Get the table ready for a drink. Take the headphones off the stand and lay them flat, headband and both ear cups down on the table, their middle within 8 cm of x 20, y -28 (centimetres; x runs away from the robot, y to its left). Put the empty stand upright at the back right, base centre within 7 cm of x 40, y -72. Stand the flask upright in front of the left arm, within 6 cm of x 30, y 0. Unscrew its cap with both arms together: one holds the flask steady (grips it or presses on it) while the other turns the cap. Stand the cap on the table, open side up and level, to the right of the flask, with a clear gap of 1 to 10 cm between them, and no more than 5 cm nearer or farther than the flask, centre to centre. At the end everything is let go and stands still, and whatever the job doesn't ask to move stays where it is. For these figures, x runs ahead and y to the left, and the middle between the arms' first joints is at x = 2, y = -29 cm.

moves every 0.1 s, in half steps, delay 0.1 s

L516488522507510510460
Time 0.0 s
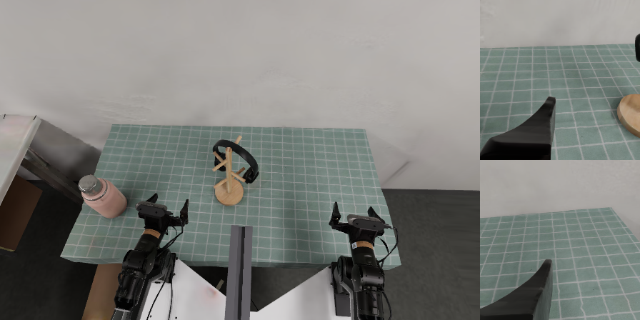C560 R589701326512532594599502487100 L445707335518536592598500480100

L533476545512520516460
L533472543514520517460
L539466550522522519475
L546466555525526522488
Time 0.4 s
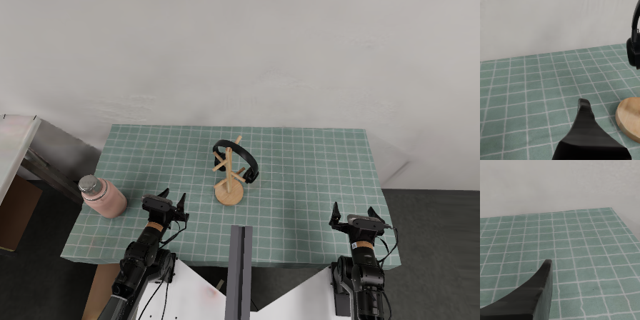C560 R589701326512532594599502487100 L449705340524535591596507472047

L535468544521520516500
L541464546523522517500
L525472533516520509500
L533464543517528510500
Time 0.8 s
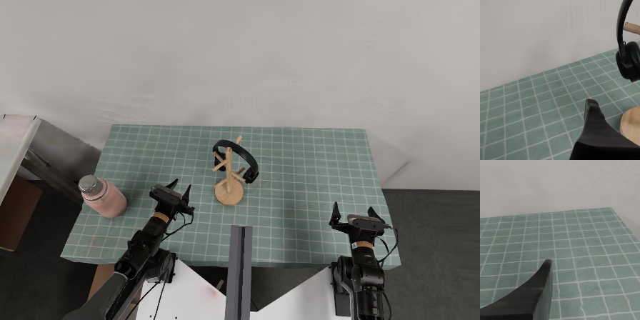C560 R589701326512532594599502487100 L455702347530529591590521463040

L541452551517538505500
L557442558516552503500
L568428554516556494500
L570420550514554489500
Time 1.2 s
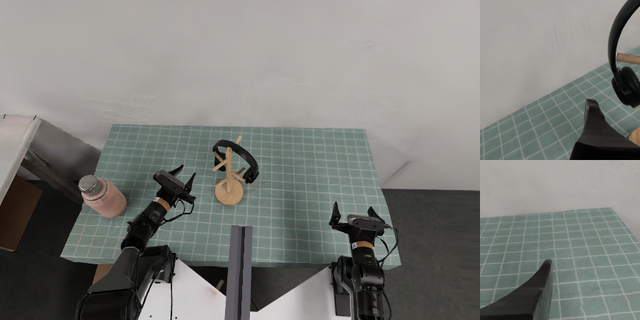C560 R589701326512532594599502487100 L460695356545523586581530450040

L547444532507534490500
L524472515503518493500
L507494503500506496500
L504496502
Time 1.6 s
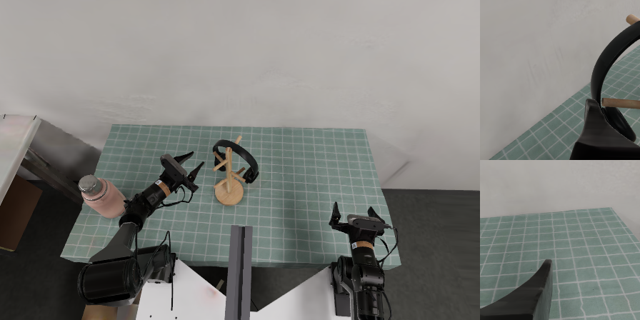C560 R589701326512532594599502487100 L467687361561518577572529437040

L502496501
hold
hold
hold
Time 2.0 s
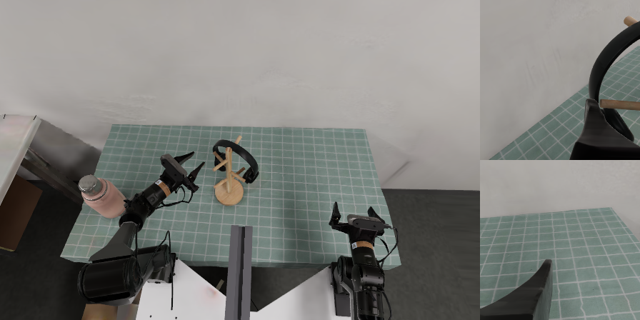C560 R589701326512532594599502487100 L467687361562517577571529436040

hold
hold
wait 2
L515508526497512503500
L530516550494524504500
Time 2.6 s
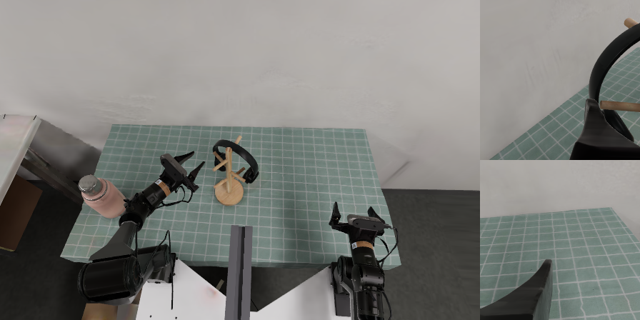C560 R589701326512532594599502487100 L467687362562517576571529436040

L528512541496522505500
L537516540498520505500
L546516544498520505500
L538514537500516504500
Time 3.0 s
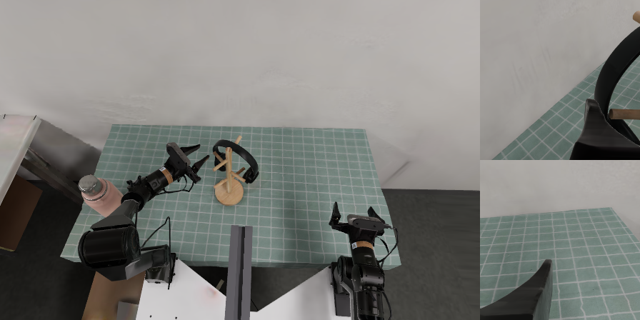C560 R589701326512532594599502487100 L472690370570521568563526427040

L537512534501508503500
L540514533
L531510529
L518506523
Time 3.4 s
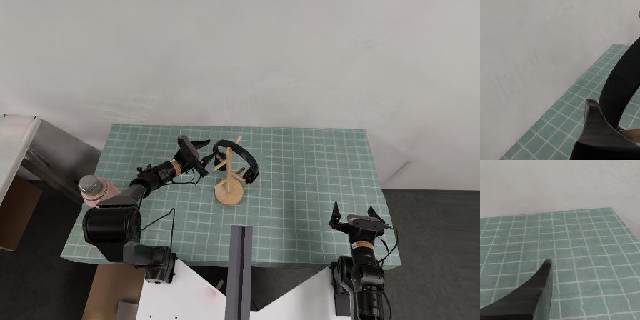C560 R589701326512532594599502487100 L479692375575522563558526422040

L508502512501498503460
L504500506501498503460
L500500504499498502476
L501498503500498500488
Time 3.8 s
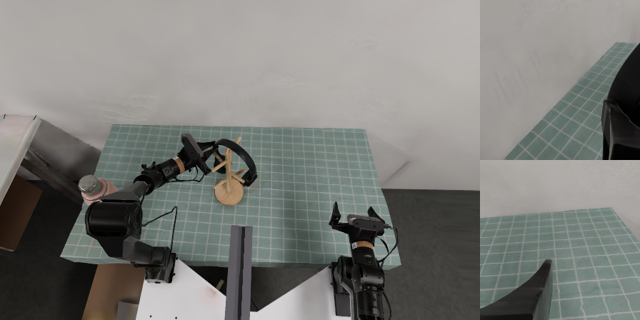C560 R589701326512532594599502487100 L480693377574523563558527423012

L502496501501498498489
L502496501501500498490
L502496501500500500490
L515478526
L528462552
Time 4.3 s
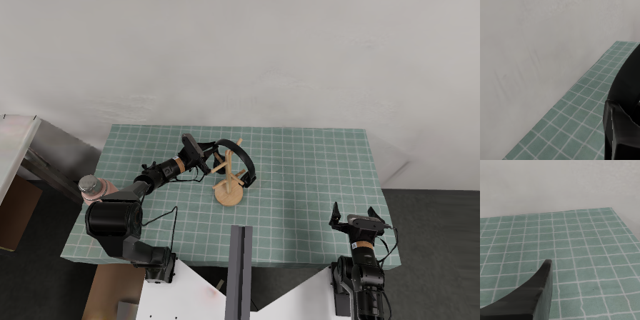C560 R589701326512532594599502487100 L481693378574523563558527423010

L531460558
L527472547
L520484533
L517490527
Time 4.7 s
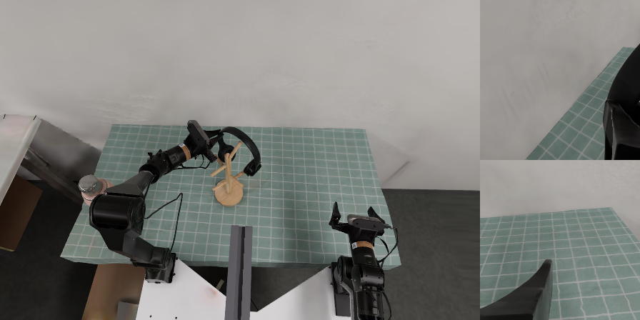C560 R589701326512532594599502487100 L485688387573523564558527423010

L513490521
L512490518
L511490516
L509490515
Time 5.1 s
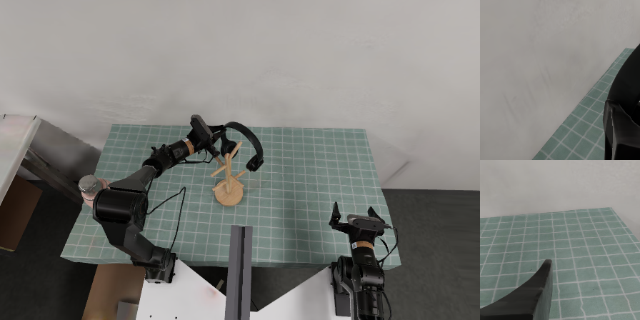C560 R589701326512532594599502487100 L487687391573524564558527423010

L509490515
L508490512
L506492507
L503494503
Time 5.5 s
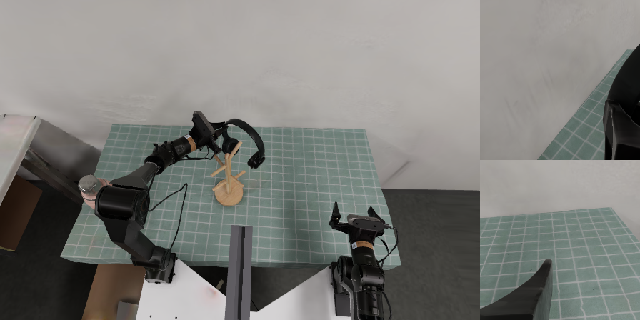C560 R589701326512532594599502487100 L488686393573524564558527423010

L502494501
L502494501
L502494501
L503494499
L501496498
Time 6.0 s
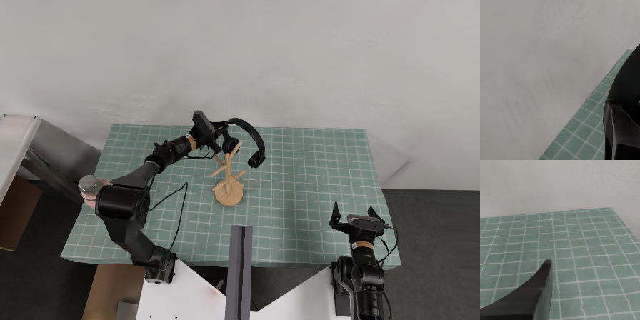C560 R589701326512532594599502487100 L489686394573524564558527423010

hold
hold
hold
R474490515499486502460 L484480521502486495490
R450478528498472504460 L471462542502474490490
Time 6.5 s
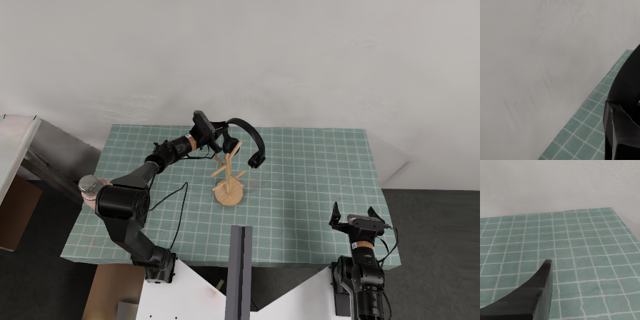C560 R588701326511532594599502487092 L489686394573524564558527423010

R450474528500472504461 L470460544502472490490
R443464534503470503480 L466460548501470492490
R434464536503466503493 L463466549501468492490
R437468533503470503500 L465472544501470494490
